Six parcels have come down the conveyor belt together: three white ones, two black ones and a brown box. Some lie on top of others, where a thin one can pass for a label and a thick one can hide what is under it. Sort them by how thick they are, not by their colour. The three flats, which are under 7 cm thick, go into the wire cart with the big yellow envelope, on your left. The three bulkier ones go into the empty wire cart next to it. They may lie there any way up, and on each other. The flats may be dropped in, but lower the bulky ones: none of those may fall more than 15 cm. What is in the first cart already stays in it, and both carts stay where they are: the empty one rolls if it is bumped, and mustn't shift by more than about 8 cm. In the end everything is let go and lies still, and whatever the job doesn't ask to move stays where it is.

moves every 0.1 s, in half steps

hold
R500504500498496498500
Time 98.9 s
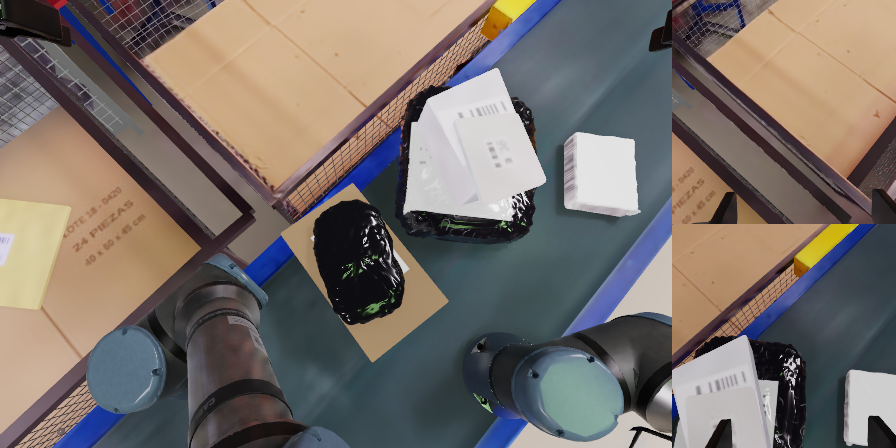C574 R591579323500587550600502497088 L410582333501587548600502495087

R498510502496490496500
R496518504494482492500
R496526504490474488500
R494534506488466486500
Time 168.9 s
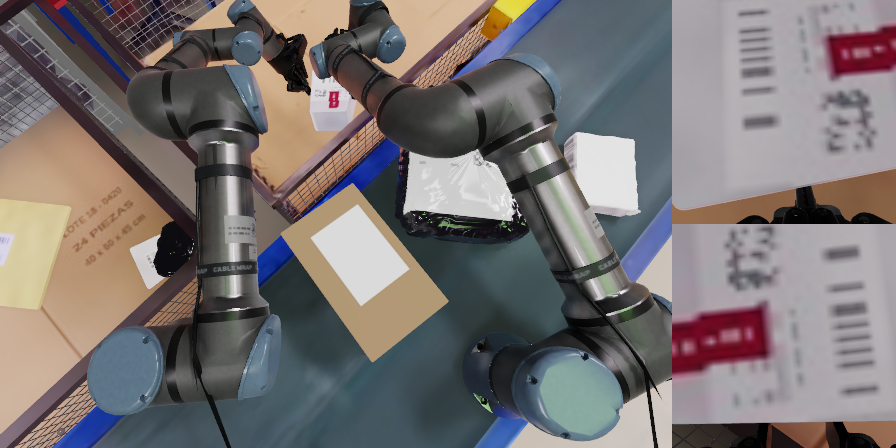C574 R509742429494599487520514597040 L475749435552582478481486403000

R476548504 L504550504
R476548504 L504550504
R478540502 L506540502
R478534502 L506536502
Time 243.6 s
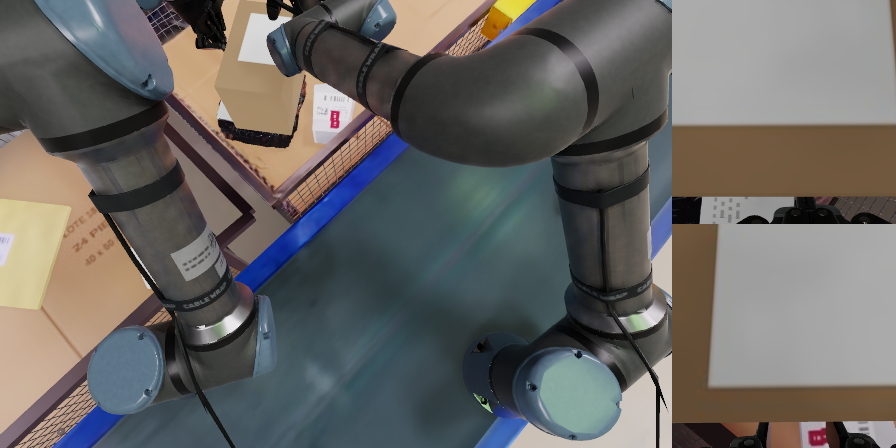C574 R471679407465593505516501599040 L431678414528596496484500401000

R472528530 L496540528
R476520526 L498532524
R474520526 L498532524
R474520526 L498532524
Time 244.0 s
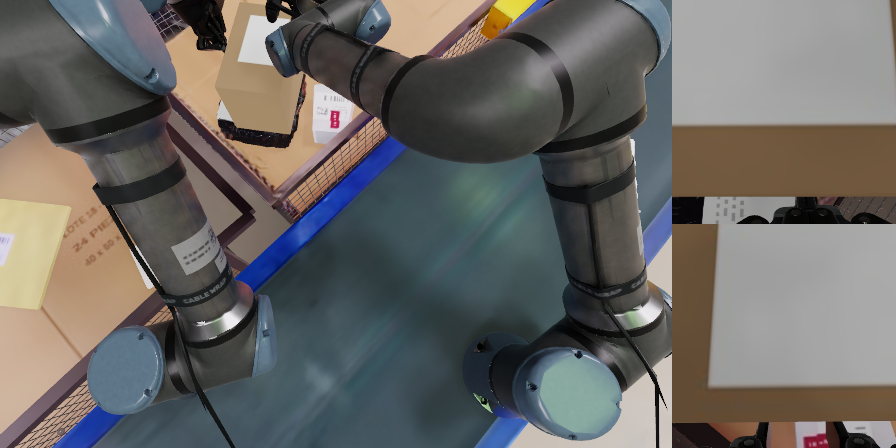C574 R469683410465593505516501599040 L429682417528596496484500401000

R474524528 L498536526
R474526528 L498538526
R474528528 L498540528
R472528528 L498540528
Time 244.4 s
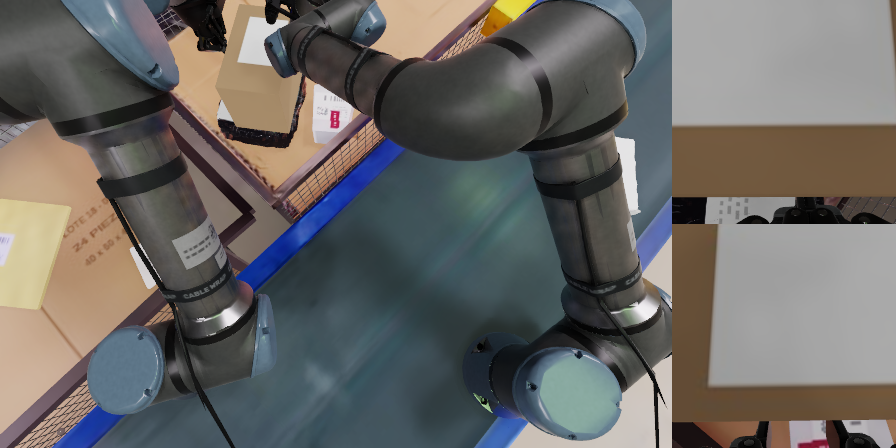C574 R468687414465593505516501599040 L427687420528596496484500401000

R472528530 L498540528
R472528530 L496540528
R474522524 L498532522
R474522524 L498532522
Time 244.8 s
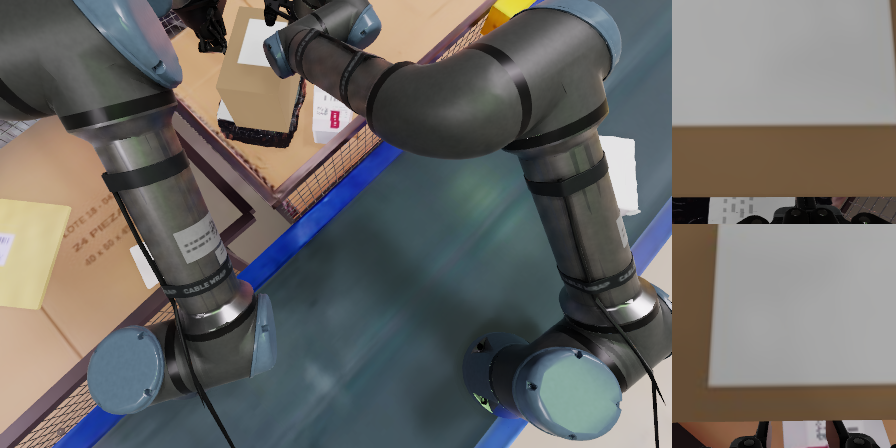C574 R466692417465593505516501599040 L426691424528596496484500401000

R474522524 L500534522
R474524526 L500536524
R472526528 L498538526
R472526528 L498540528
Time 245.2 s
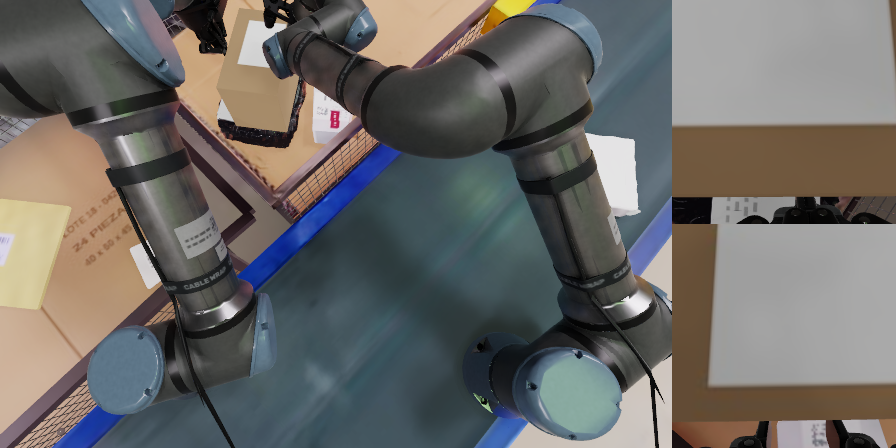C574 R465696420465593505516501599040 L424695427528596496484500401000

R470526530 L498540528
R470526530 L496540528
R470528530 L496540528
R472520524 L500534522
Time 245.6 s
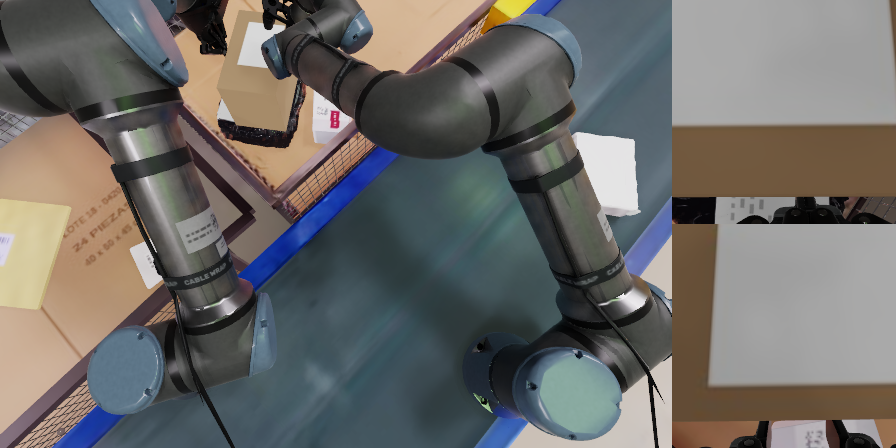C574 R463700423465593505516501599040 L423699430528596496484500401000

R474520524 L500534522
R474522524 L500534522
R472524526 L500536524
R472526526 L498538526
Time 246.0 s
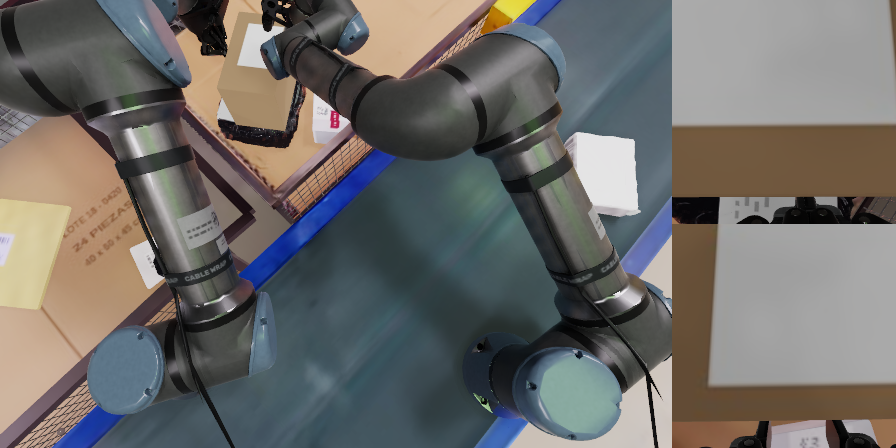C574 R462704426465593505516501599040 L421704433528596496484500401000

R472526528 L498540526
R472526528 L498540526
R470526528 L498540528
R472528528 L498540528
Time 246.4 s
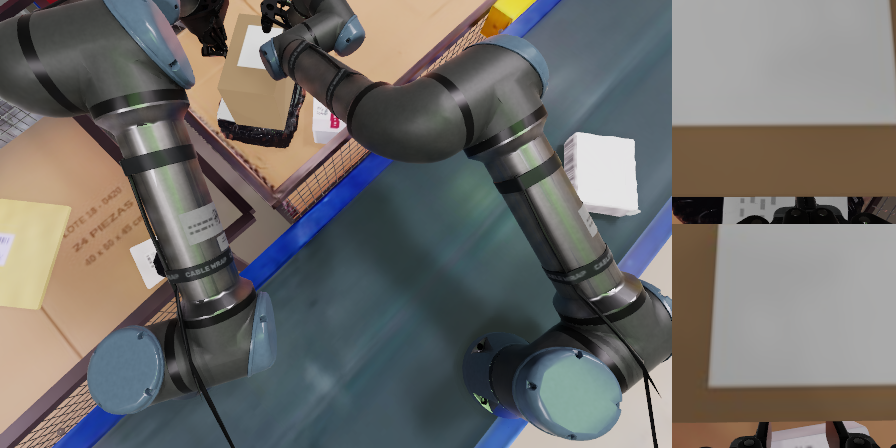C574 R460709429465593505516501599040 L420708436528596496484500401000

R474520524 L500534522
R474522524 L500534522
R474522524 L500534522
R474524526 L498536524
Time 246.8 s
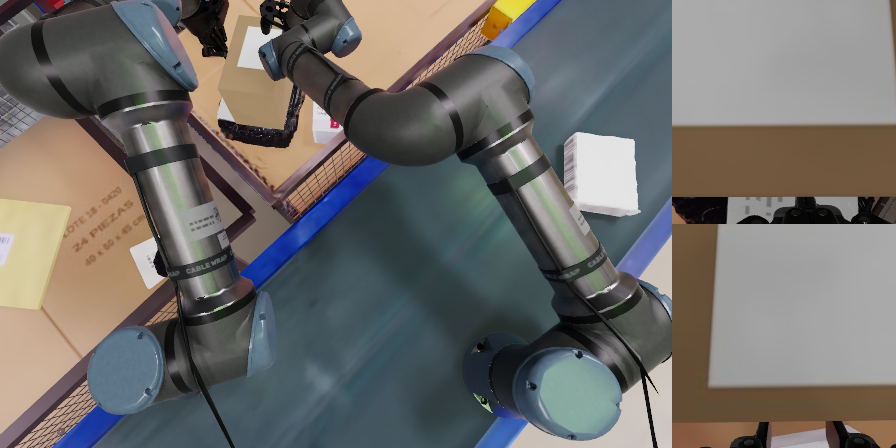C574 R459712432465593505516501599040 L418712439528596496484500401000

R472526526 L498538526
R474522524 L500536522
R476518520 L502532520
R476514518 L504528516
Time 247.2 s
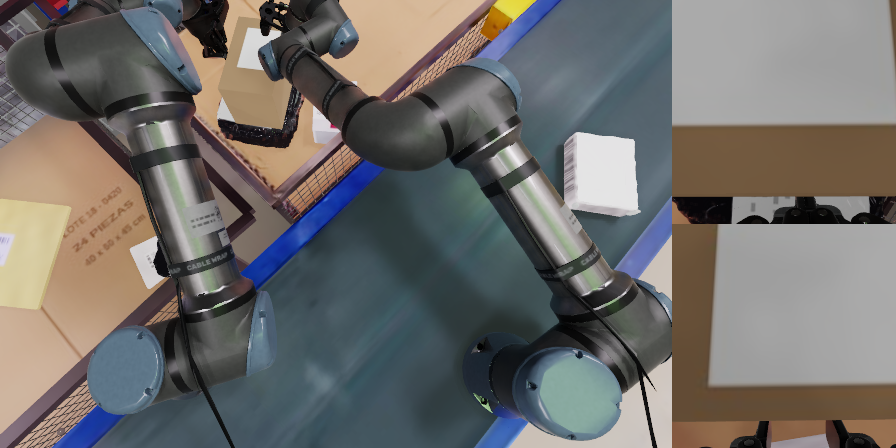C574 R457717435465593505516501599040 L417716442528596496484500401000

R490510514 L494520514
R504506510 L484512510
R518504506 L476506508
R520502504 L478502506
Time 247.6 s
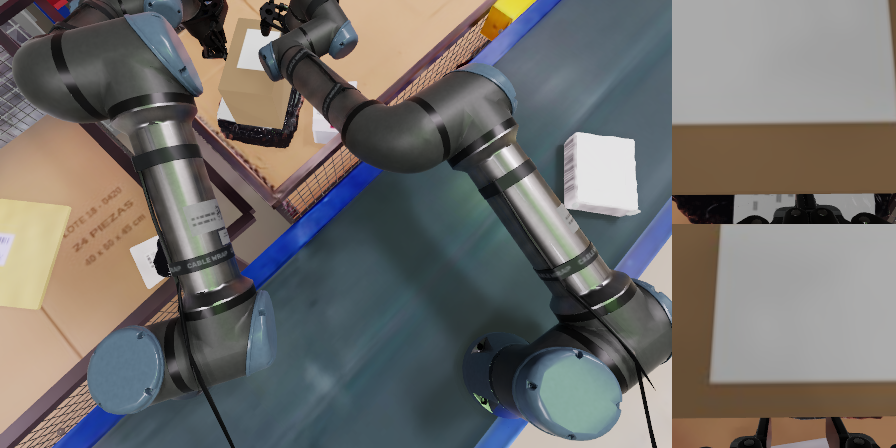C574 R456718436464593505516501599040 L416718443529596495484500401000

R528496502 L472494506
R530482502 L468490506
R526468502 L472480504
R522462500 L478470504
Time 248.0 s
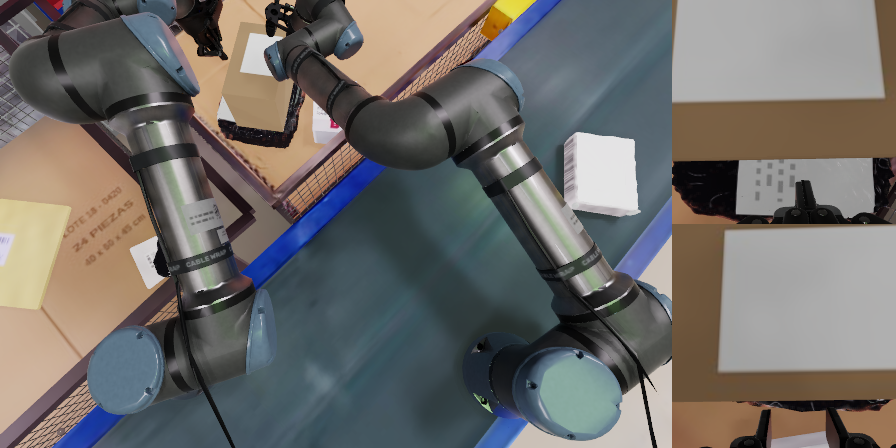C574 R460718436463593505515501599040 L412717444529596495484500401000

R516454500 L482462502
R512448502 L486454502
R510446502 L488448504
R510446502 L490448504
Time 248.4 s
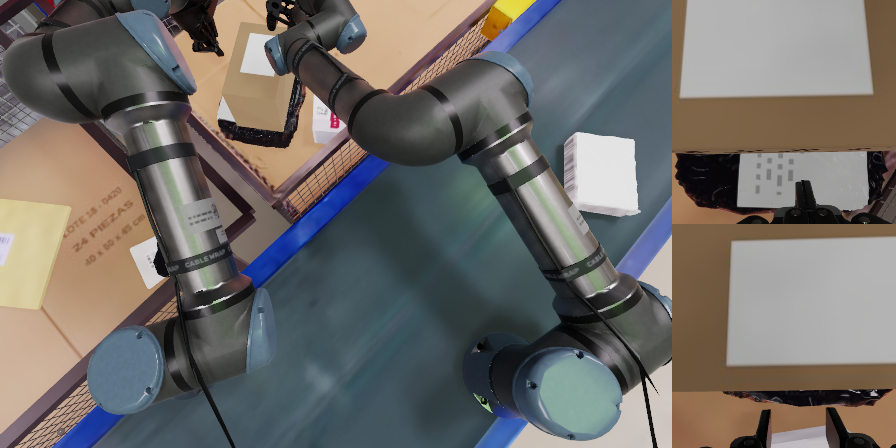C574 R461714436463593505515501599040 L411713444529596495484500401000

R510446502 L490446502
R510446502 L490448502
R508446502 L492448502
R506446502 L494448502
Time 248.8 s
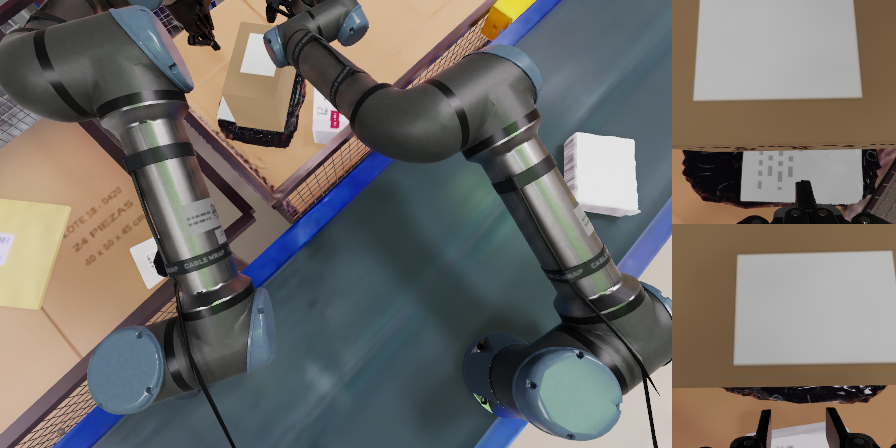C574 R462707436463593505515501599040 L410706444529596495484500401000

R504444502 L494446502
R504444502 L496446502
R502444502 L496446502
R502444502 L496446502
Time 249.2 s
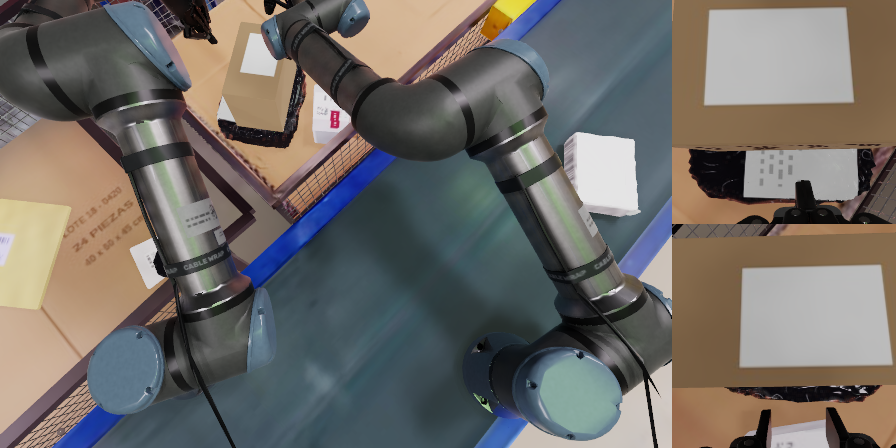C574 R462701436463593505515501599040 L410700444529596495484500401000

R502444502 L496446502
R502446502 L496448502
R502456502 L496460502
R502468502 L496472502
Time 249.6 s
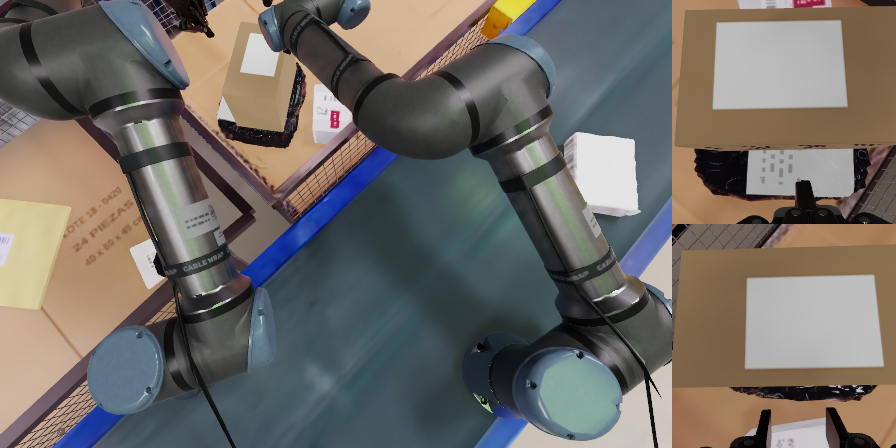C574 R462696436463593505515501599040 L410695444529596495484500401000

R502478502 L496482502
R502484502 L496488500
R502490502 L498494500
R502492502 L498496500
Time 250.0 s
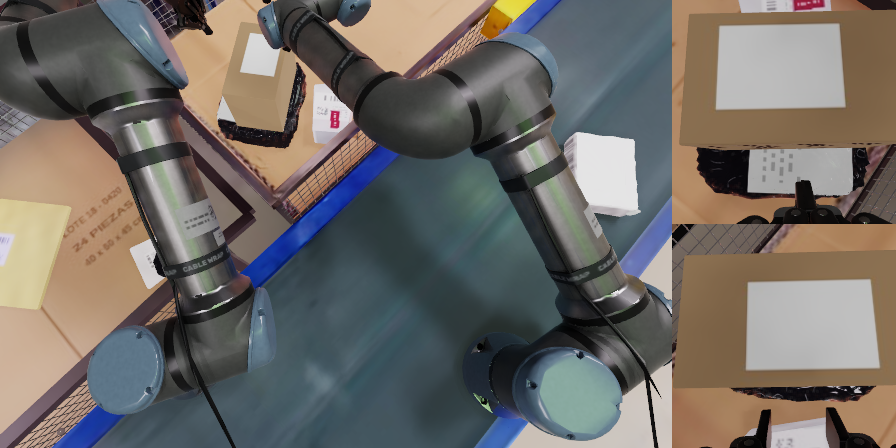C574 R462694436463593505515501599040 L410693444529596495484500401000

R502494502
R502496502
hold
hold
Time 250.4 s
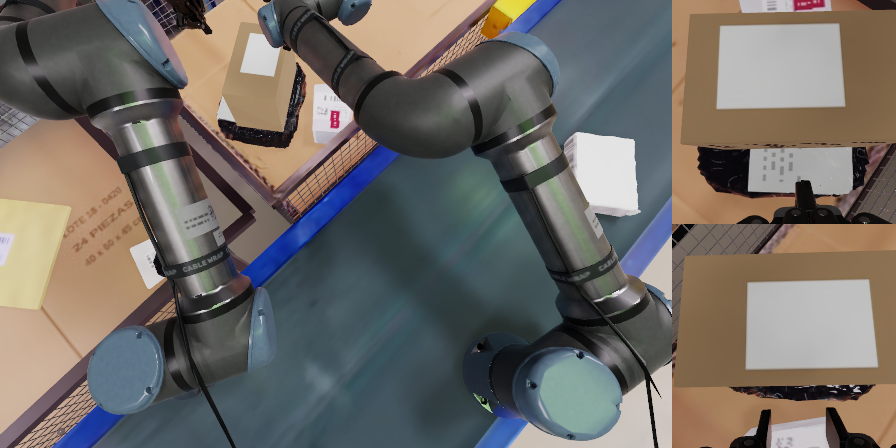C574 R463694436463593505515501599040 L410693445529596495484500401000

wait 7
R518498504
R570490518500502498500
R654476535500502496500
R756460545500502494500
R730464537
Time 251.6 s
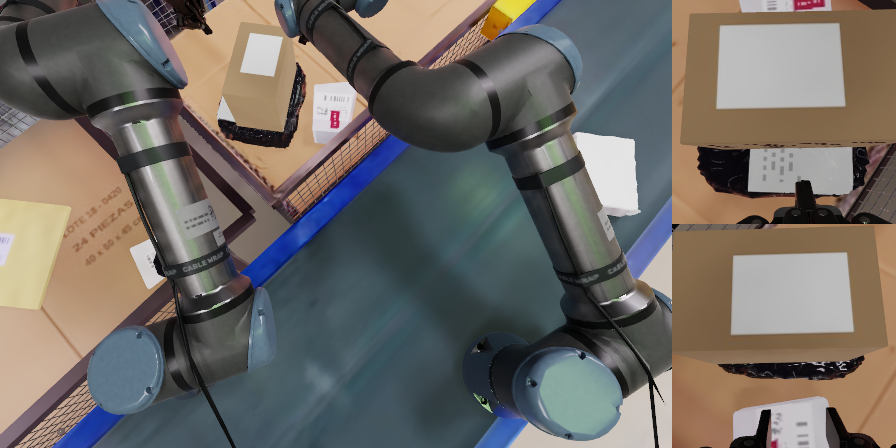C574 R478691440464593506516500599040 L410693445529596495484500401000

R810452531500500494500
R740464519
R828450501500500494500
R758462495
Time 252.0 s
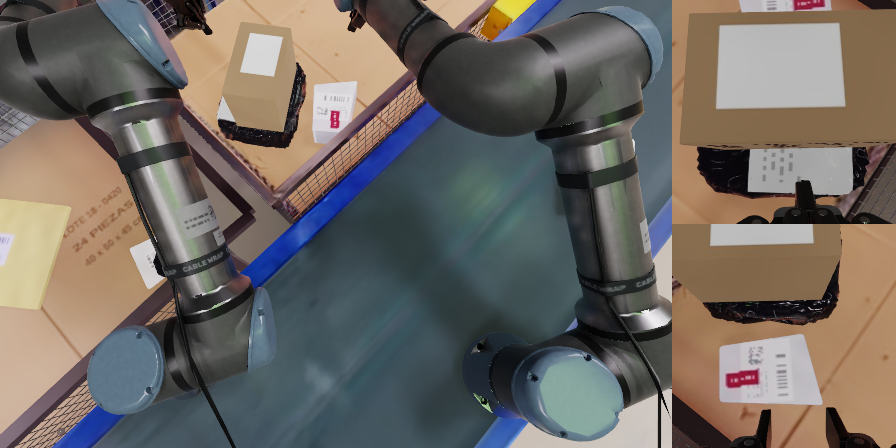C574 R511686443466594506516499599040 L410693444529596495484500401000

R852448465498500494500
R776458465
R708470467
R784458431
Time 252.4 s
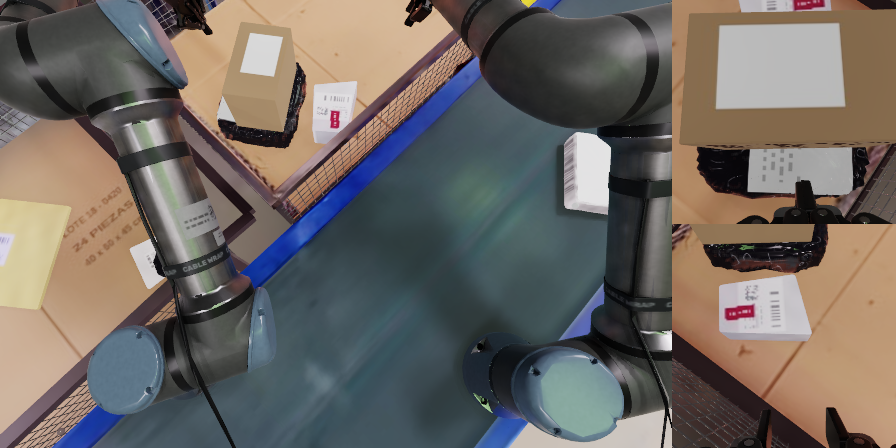C574 R542681441468595506516500599040 L410693444529596495484500401000

R722468439
R832450381496502500500
R766460397
R702470415
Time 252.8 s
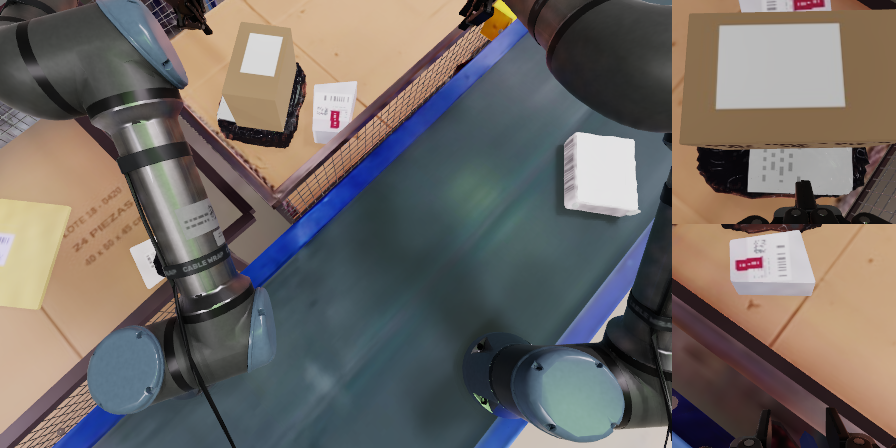C574 R578676430468595505516500599040 L410693444529596495484500401000

R765460359
R704470385
R783458307498500502500
R711468345
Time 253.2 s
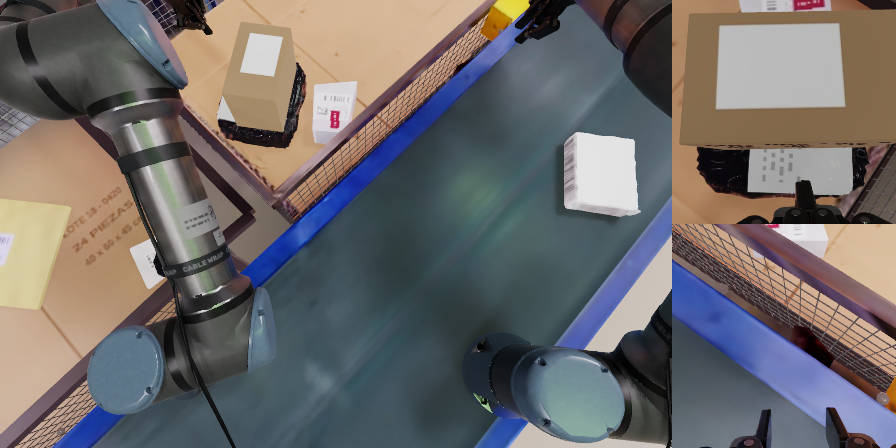C574 R608671413468595504517501599040 L410693444529596495484500401000

R753462277498500504500
R683472327
R709466263500500506500
R649476319
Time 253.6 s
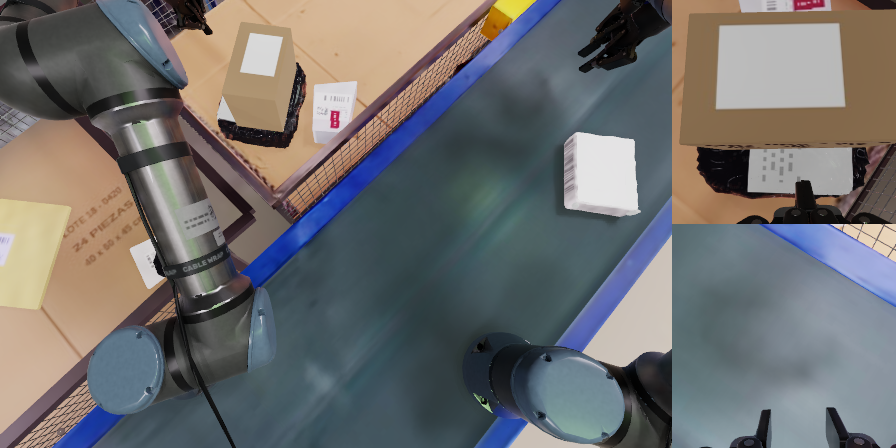C574 R636666388466594504517502599040 L410693444529596495484500401000

R663472265502502506500
R613482322
R617480278502502506500
R607480256504502508500
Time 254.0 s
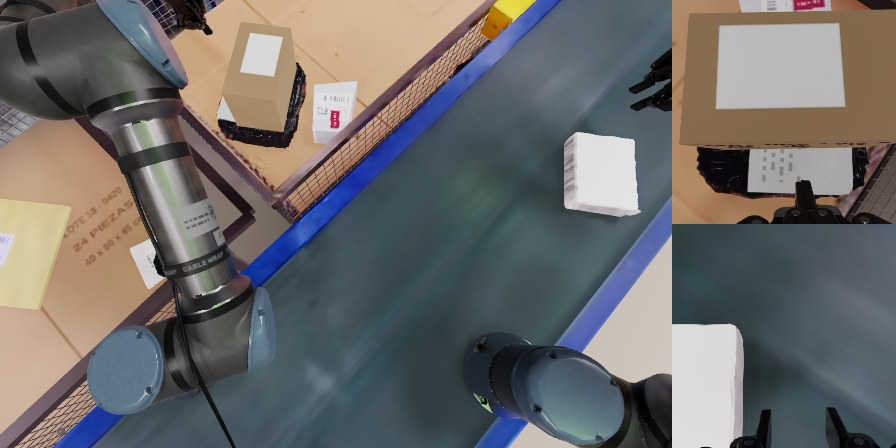C574 R654663361464593505518502598040 L410693444529596495484500401000

R579486304502500506500
R565488302504500508500
R547490330504500506500
R530494366502502506500
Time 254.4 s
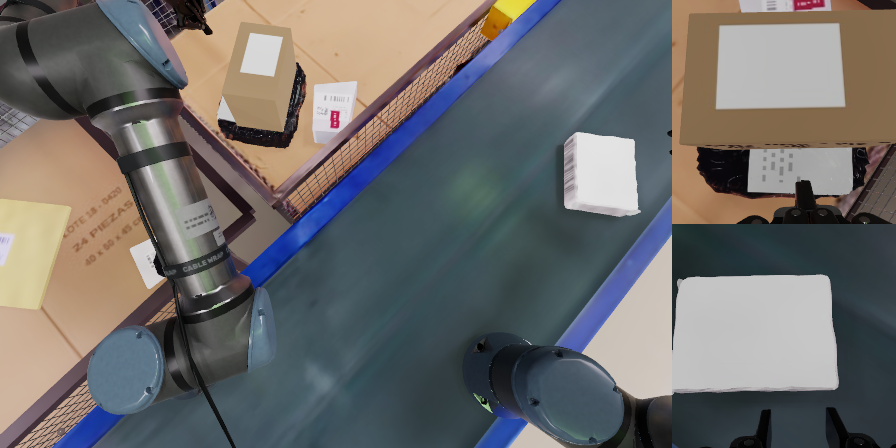C574 R664661335461592506518501598040 L410693444529596495484500401000

R518496412
R508500454
R502500484
R498502502
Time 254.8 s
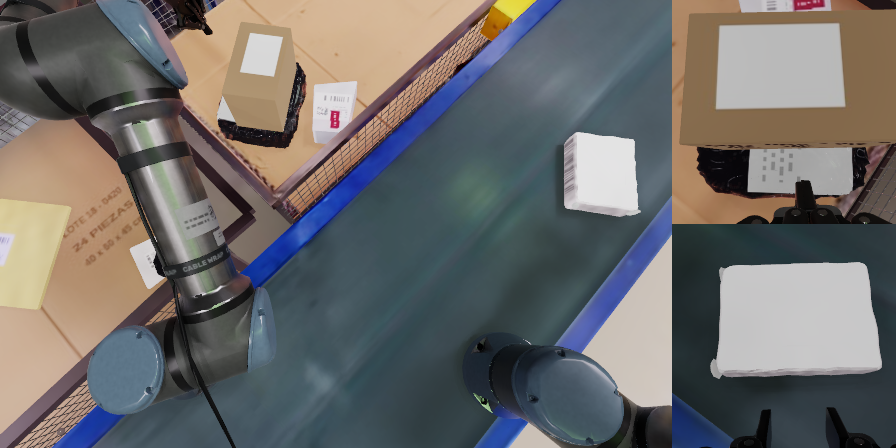C574 R666661325460591507519500598040 L410693444529596495484500401000

R496502512
R496502516
R496502518
R496502516
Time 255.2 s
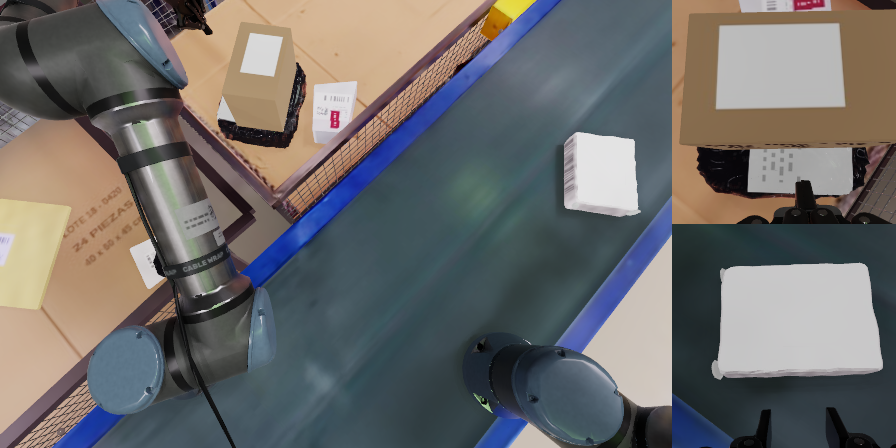C574 R665661325460591507519501598040 L410693444529596495484500401000

R498502514
R500502508
hold
hold
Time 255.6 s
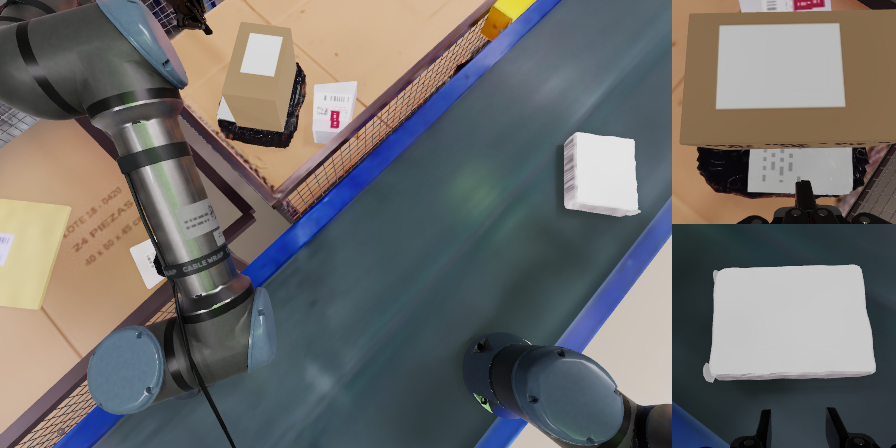C574 R665661327460591507519501598040 L410693444529596495484500401000

R502500496
R502500494
R500500494
R500500496
R500500496
hold
